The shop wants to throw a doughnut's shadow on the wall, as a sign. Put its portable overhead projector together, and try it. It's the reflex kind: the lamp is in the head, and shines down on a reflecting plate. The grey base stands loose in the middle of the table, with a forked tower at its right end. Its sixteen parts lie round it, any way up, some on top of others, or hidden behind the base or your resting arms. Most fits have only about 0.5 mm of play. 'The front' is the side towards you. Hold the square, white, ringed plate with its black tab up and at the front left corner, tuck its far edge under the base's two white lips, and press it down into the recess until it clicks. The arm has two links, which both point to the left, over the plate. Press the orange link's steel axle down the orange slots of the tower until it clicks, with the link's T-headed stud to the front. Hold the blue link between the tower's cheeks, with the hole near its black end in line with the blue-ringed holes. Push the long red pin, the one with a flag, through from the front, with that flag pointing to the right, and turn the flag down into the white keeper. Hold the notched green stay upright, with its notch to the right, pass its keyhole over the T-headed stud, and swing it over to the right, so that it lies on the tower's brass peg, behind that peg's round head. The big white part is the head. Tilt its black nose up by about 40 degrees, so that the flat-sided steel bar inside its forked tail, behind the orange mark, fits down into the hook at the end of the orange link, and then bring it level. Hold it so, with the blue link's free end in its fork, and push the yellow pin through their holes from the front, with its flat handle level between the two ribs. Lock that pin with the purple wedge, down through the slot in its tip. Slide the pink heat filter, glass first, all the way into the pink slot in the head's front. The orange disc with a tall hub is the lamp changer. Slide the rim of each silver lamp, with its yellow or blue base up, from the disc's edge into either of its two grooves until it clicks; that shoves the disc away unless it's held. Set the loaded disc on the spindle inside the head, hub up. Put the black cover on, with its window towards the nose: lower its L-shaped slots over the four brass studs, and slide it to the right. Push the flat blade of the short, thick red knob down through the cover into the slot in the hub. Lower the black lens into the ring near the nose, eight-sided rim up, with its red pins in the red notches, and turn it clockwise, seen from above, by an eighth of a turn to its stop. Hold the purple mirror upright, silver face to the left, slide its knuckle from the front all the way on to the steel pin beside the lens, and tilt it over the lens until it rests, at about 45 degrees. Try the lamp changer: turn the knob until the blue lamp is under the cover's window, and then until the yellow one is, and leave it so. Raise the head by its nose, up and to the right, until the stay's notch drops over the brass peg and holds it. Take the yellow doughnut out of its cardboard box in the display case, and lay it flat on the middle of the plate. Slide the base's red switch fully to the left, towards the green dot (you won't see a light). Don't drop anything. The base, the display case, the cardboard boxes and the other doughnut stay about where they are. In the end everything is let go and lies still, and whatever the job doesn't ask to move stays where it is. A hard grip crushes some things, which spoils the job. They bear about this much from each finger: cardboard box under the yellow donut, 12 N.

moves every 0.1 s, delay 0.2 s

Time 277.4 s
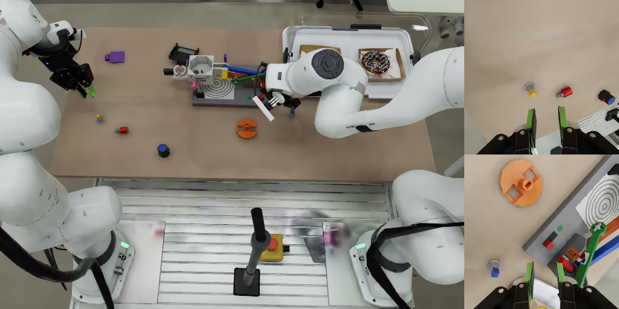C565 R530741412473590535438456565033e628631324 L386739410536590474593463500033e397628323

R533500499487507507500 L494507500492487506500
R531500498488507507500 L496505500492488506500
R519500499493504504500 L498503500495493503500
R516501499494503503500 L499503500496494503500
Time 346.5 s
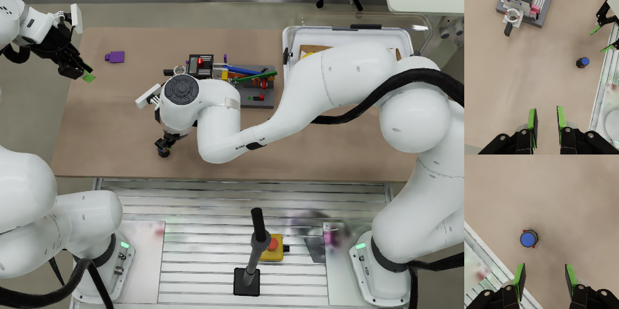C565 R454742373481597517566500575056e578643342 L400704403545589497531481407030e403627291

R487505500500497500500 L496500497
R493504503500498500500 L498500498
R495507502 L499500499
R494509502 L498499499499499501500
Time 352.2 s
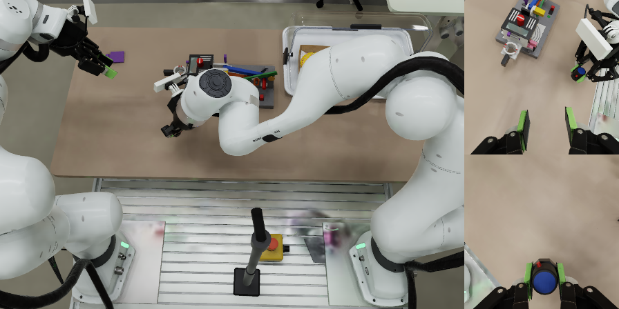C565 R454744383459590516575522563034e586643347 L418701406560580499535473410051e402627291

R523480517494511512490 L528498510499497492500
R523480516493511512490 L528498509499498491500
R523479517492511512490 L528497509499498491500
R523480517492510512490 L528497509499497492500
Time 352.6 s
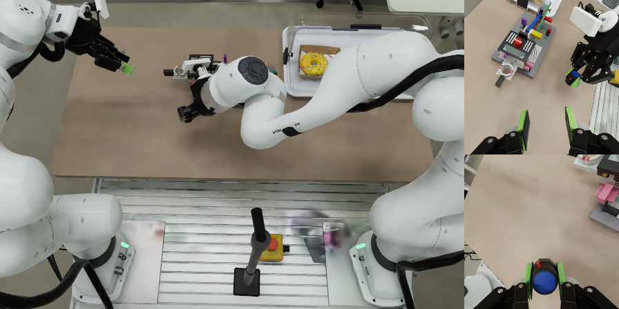C565 R463735391447583517579541546034e597638344 L429700409569572500534467412051e401627292

R521480516492509512490 L528498509499497492500
R522480516491509512490 L529497509499498491500
R522480516491509512490 L527498509498498491500
R522480516491509512490 L527498509498498492500
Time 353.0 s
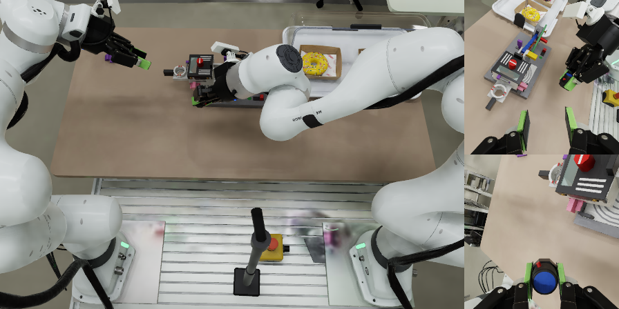C565 R474726399434573517575562526034e612638345 L442699412578562501532461414051e400626295

R522481516490509512490 L528497509499498492500
R522480516490508512490 L529497509499497491500
R522480517490507513490 L528498509499497491500
R522481517489507512490 L528498509498498492500
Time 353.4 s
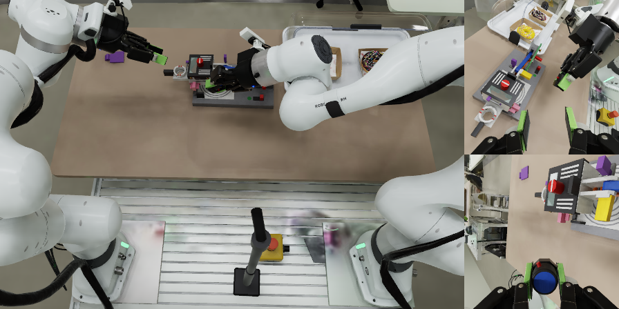C565 R483717407424562518564576507034e627644348 L454697414585552502530455416051e400626298

R521481516488507512490 L528497509498499492500
R521480517488506512490 L528497510498498491500
R521480516489505512490 L527497510499498491500
R522481516488505512490 L528497509499498491500
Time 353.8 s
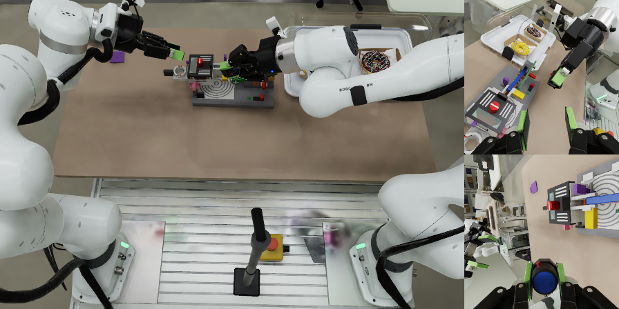C565 R493709414415550518548587487034e643654351 L465696417591542503526449418051e400626303

R522481516488505511490 L528497509498499492500
R522481516488504511490 L528498510498499492500
R521481517487504512490 L528497510498499492500
R515486512486503513490 L528497510499498491500
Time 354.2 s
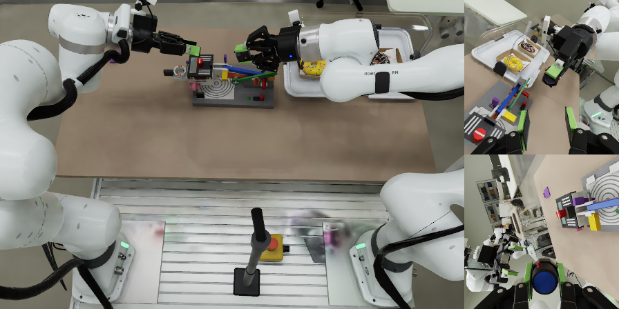C565 R503701421409537518531590469034e656666353 L476695419595531503521444420051e401626308

R507492506486503513490 L528497509499498491500
R500498501492501507490 L516499507499499495500
R500499502493501506490 L514499506499500496500
R501496503491501507490 L514497506499499495500
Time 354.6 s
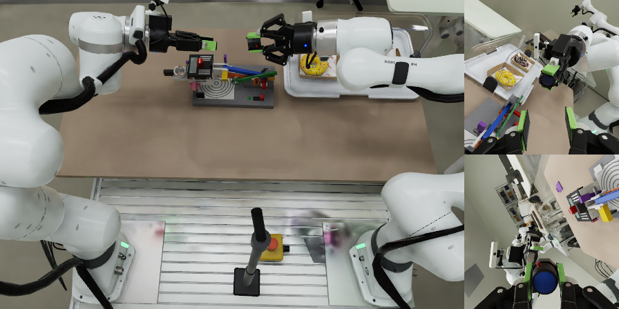C565 R508697425404525516515587454034e663678354 L486694422598521504516440421051e403626313

R503496503491501509490 L519498506498499494500
R501500502496501505490 L512501504499499497500
R500500501497501503490 L508499505500500498500
R499498501495501503490 L507498504499500497500
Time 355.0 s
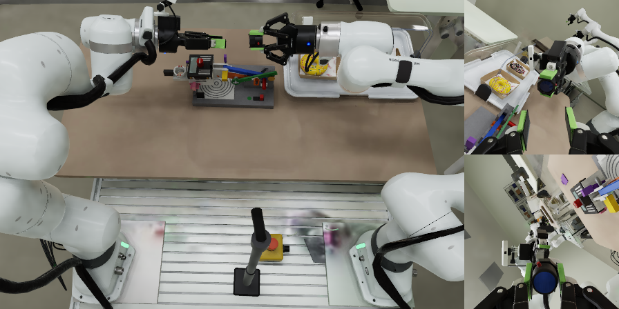C565 R509695426403516516504583444034e665686355 L492694423599515504513438423051e404627317

R500499501495500504490 L510499504499500497500
R500499501496500504490 L509500504499499497500
R500500501496500503490 L508499503
R500500501496500503490 L508500503500500498500
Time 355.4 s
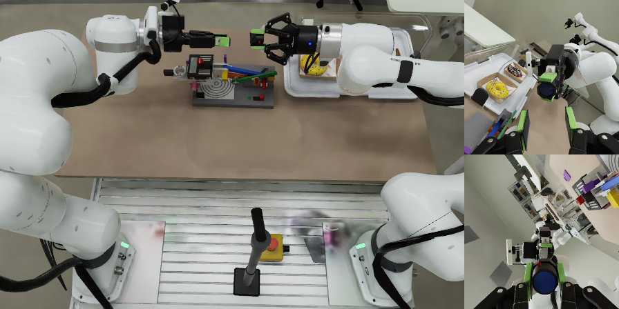C565 R509694427402512516500580440034e666690355 L495693424599511504510437423051e405627319

R500500501496500504490 L508500503500500498500
R500500501497500503490 L505500503
R498501500 L502500502
R498501500
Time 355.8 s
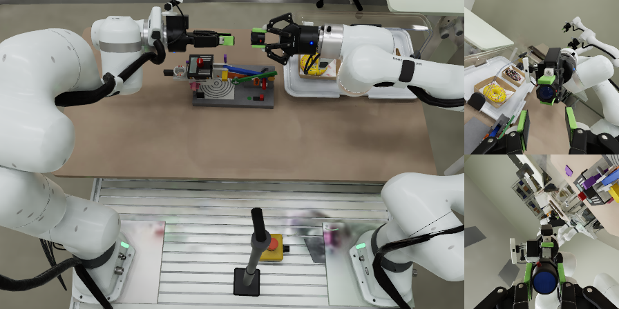C565 R510694427402508516496577436034e667693356 L497693425599509504509437423051e406627320

R498501500
R499502500
R499502500
hold
hold
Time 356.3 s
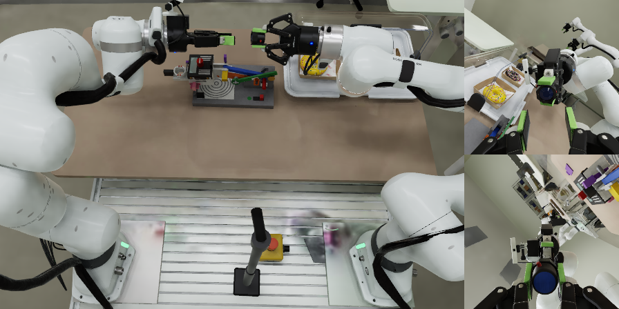C565 R510694427402508516496576436034e667694356 L497693425600509505509437423051e406627321

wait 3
L510502501499501499500
L519503501
L516503501
L512501502
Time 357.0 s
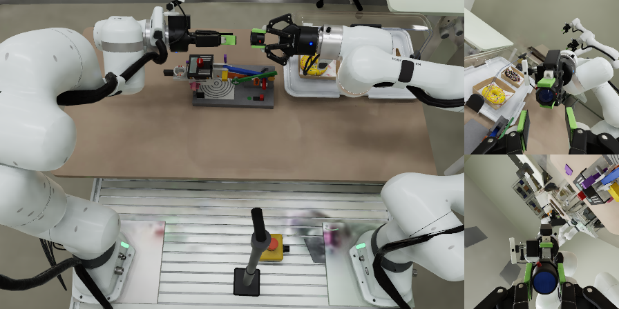C565 R510694427402508516496576435034e667694356 L501694425600508503508435424051e406628322

L510500501
L514502501
L509502501
L505501501
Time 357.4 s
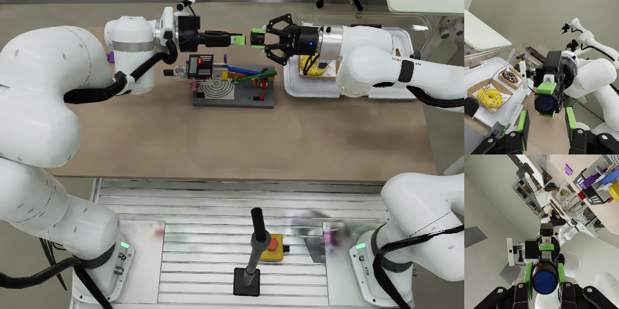C565 R510694427402508516496576435034e667694356 L507694425600508503508435424051e408628324

L505500500
L508501500
L508501501
L507500501
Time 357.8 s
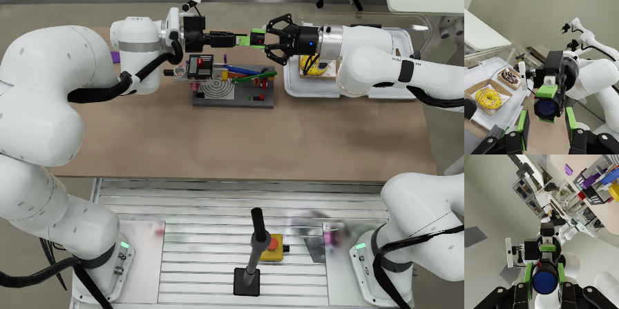C565 R510694427402508516496576435034e667694356 L509695425600508504508435424051e409629325

L507500501
L505501500
L502501500
hold
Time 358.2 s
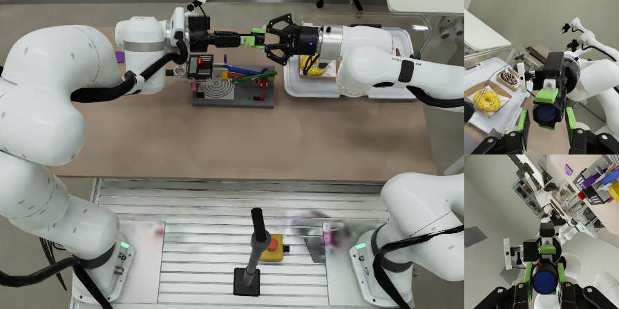C565 R510694427402508516496576435034e667694356 L512695426600508504508435424051e409629326

hold
hold
L500500500500501500460
L500499499500501500460
L500500500500501500460
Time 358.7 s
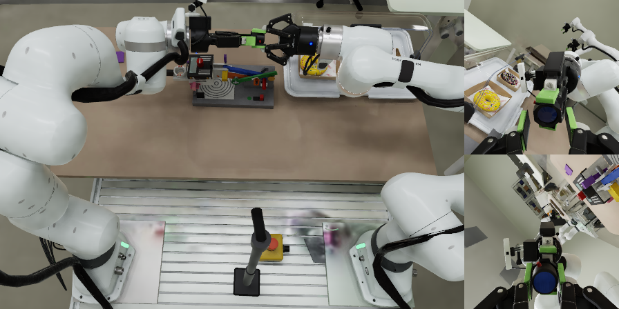C565 R510694427402508516496576435034e667694356 L512695426600508504508436424049e410629326

L500501500500500500461
L500501500500500500466
L500500500500500500466
R500499500500500500514 L500500500500500500466
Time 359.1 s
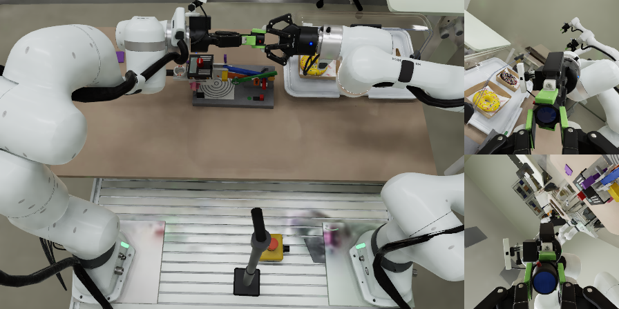C565 R510694427402508516496576435034e667694356 L512695426600508503507436424034e410629326

R500499500500500500514
R500499500500500500514
R500500500500500500507
hold
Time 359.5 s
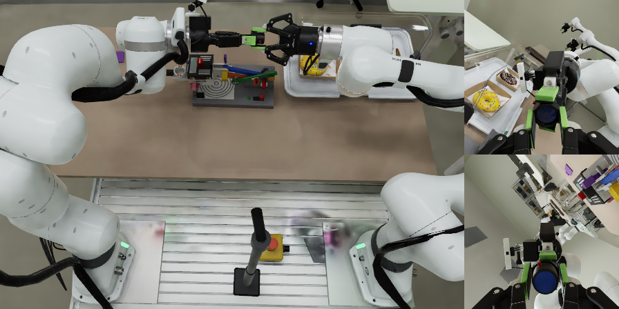C565 R510694427402508516496576436044e667694356 L512695426600508503507436424034e410629326

hold
R508500499 L492499499
R516499498 L485499499
R528498495 L474504500501501506490
R534497492 L470510501502501512490
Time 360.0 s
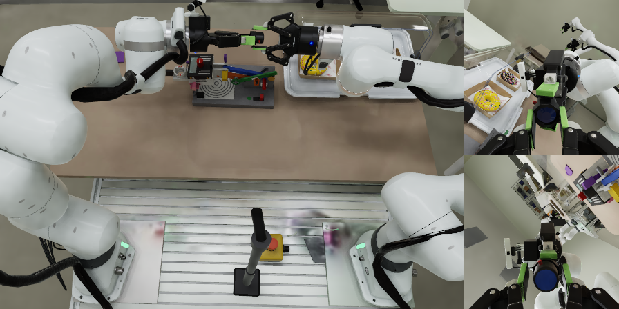C565 R511694427402508516496576435047e668694355 L510695426600508503508436424034e409629326

R535501490500499495500 L469513503503501516490
R533504489499499490500 L471514503503501517490
R531508488498500486500 L472517504502501517490
R530510487498500486500 L471516505502501516490
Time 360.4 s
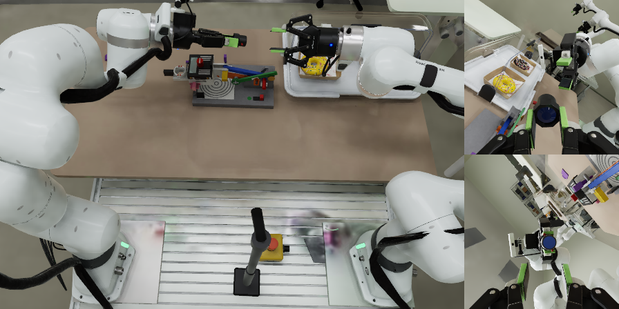C565 R526695424402515516501576435047e676691342 L497700427596528503519443420034e407628322

R529513485498500486500 L471517505503502516490
R529513486499499487500 L471517504503502517490
R527514485499500486500 L472516505502502517490
R526515485498500486500 L472516505502502516490
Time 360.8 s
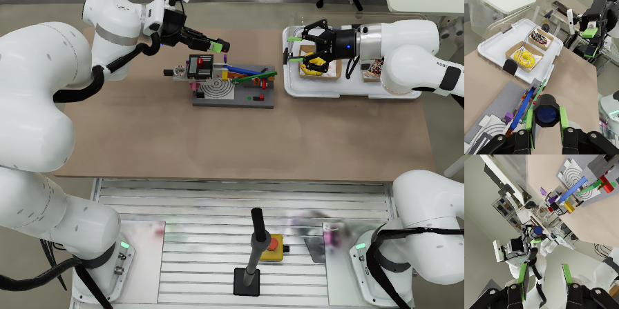C565 R536699419406532515514573433047e679678329 L486707430588547503529451417034e405627320

R526515485498500486500 L471517505502502516490
R526515486498500487500 L471518505502502516490
R526515487499500487500 L472517505502503517490
R525515486499500487500 L472517506501503517490
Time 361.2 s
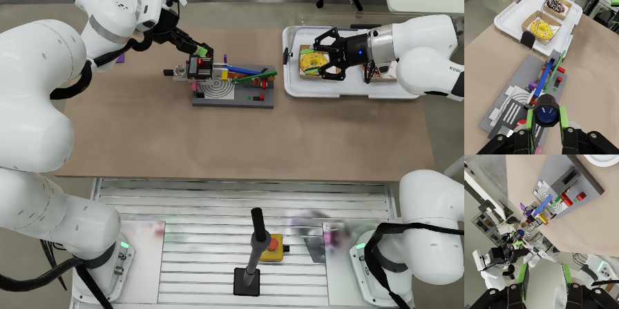C565 R546705414414550513528567431047e678667315 L474714432575567503536463414034e405627320

R523513487499500487500 L471518506501503517490
R521512488499500487500 L473517506501503515490
R513508493499500492500 L484510503501502509490
R510505495499500493500 L488509503501502509490
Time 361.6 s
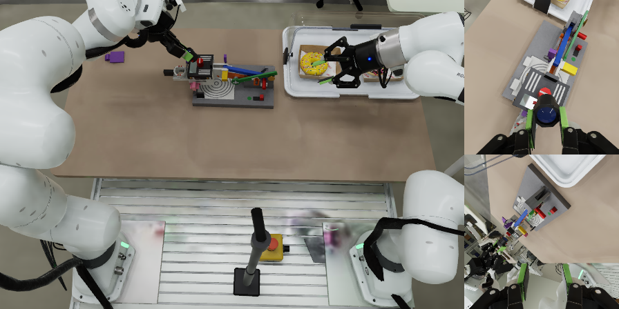C565 R556711408425565512540559430047e675660305 L462721435557582502539475412034e405627321

R509505495499500492500 L488511503501502510490
R511506495499500491500 L486512503500501510490
R507503497499500494500 L492507502500501506490
R507504497499500492500 L494506501500502510490
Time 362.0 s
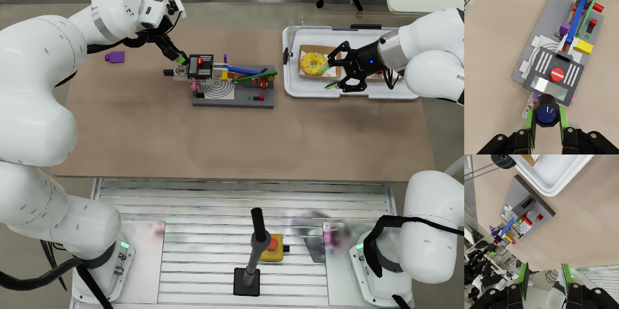C565 R560713406434574511547552429047e671655301 L455726436543590501540482410034e406628323

R508504497499500487500 L495507501501503515490
R508504497499500485500 L497508502501504517490
R507503498498500488500 L499507502500503515490
R507502499499500492500 L498506501499502512490
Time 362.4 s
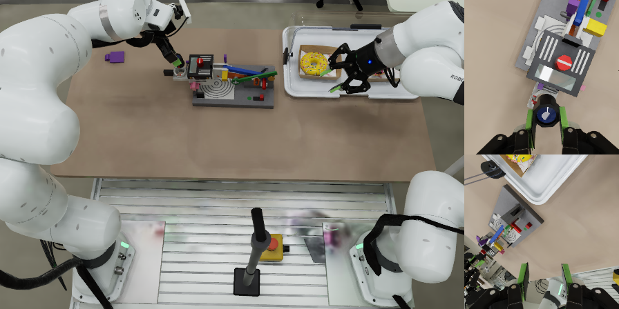C565 R562715404446584509555543428047e666650300 L453729436526596501538491408034e407628325

R507502499499500493500 L499505501500503512490
R506503497499501492500 L499506500500503513490
R506503498499500492500 L500506500500502512490
R504500500500500496500 L501503501499501506490
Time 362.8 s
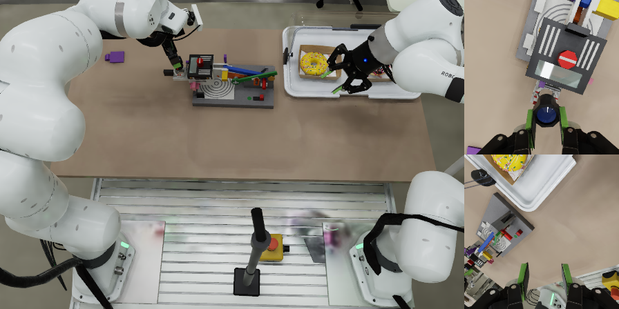C565 R564716403454588507558536427047e661645300 L452732436511599501535497406034e408629327

R503500500 L499500502
R502500500 L498499501
hold
hold
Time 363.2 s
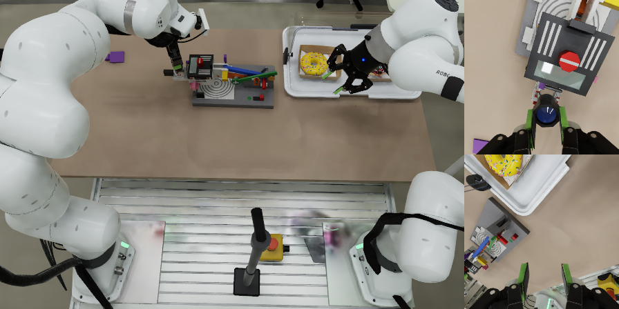C565 R565716403458591506560533427047e659643300 L452733437503600500534499406034e410630329

hold
L501503499
L501506499
L501508500500500499490
L501507501
L501506500
L501507500
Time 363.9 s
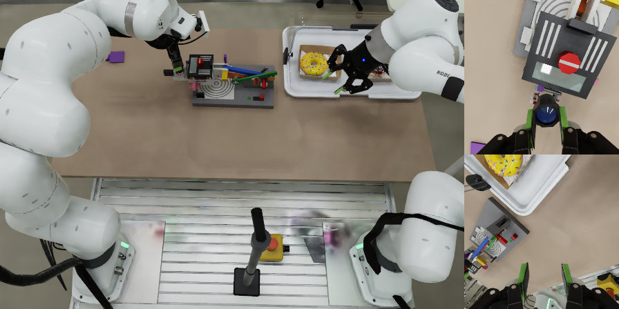C565 R565716403458591506560533427047e659643300 L452735436504600500534499406034e410630330

L501507500
L500508500
L500507500
L500507500
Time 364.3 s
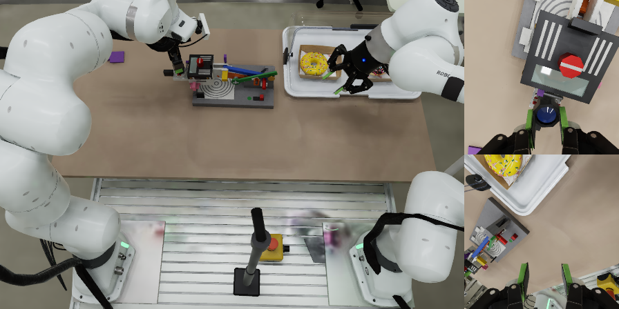C565 R565716403458591506560533427047e659643300 L453738436504600500534499406034e410630331

L500508500
L500508500
L500505500
hold
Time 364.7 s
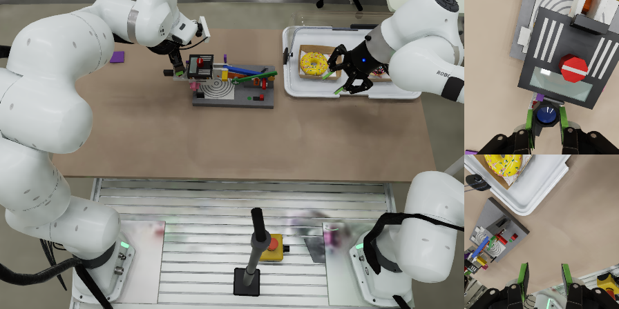C565 R565716403458591506560533427047e659643300 L453741436504600500534499406034e410631332

hold
hold
hold
L500500500
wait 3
L500500500500507500490
L500500500500514500490
L500500501500516500490
L500500501500516500490
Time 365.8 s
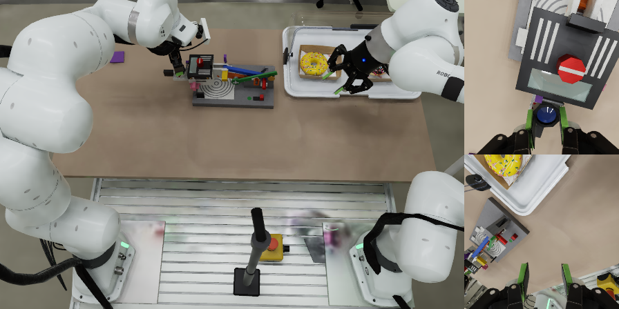C565 R565716403458591506560533427047e659643300 L453741436504600500527499404034e410631332

L500500501501516500490
L500500500501516500490
L500500500501516500490
L500500500500516500490
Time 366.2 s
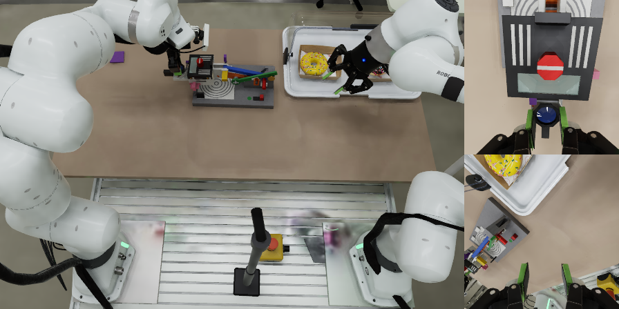C565 R565716403458591506560533427047e659643300 L453741437503600500500500400034e411631332

L500500500500516500490
L500500501500516500490
L500500501500516499490
L500500501500516499490
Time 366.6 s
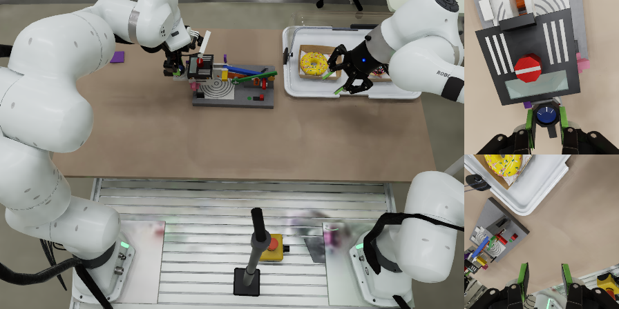C565 R565716403458591506560533427047e659643300 L453741437503600500479501402034e411631332

L500500500500516500490
L500500501501516500490
L500500501500510500490
L500501499499503500490
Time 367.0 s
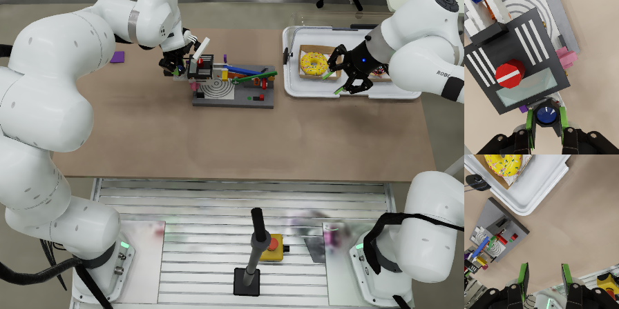C565 R565716403458591506560533427047e659643300 L453741437503600500457502410034e411631332

L500501498
L500501498
hold
hold
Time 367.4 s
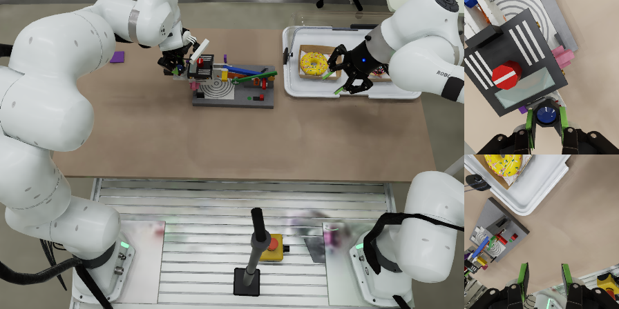C565 R565716403458591506560533427047e659643300 L453741438503600500453502412034e411631333

hold
L500500499500501500514
L500500499500501500508
L500500499500501500508
hold
L499498502
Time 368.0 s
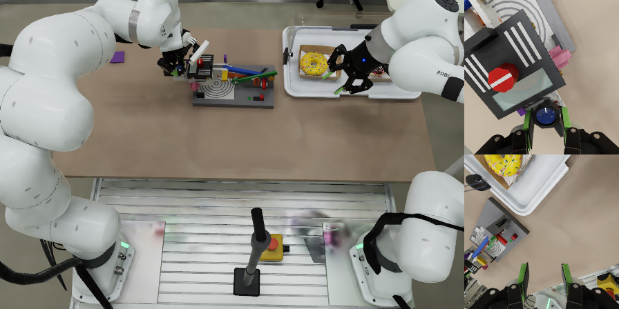C565 R565716403458591506560533427047e659643300 L453741437503600499451501413040e411631333

hold
hold
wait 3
L500492500500500500529
L500484500500500500529
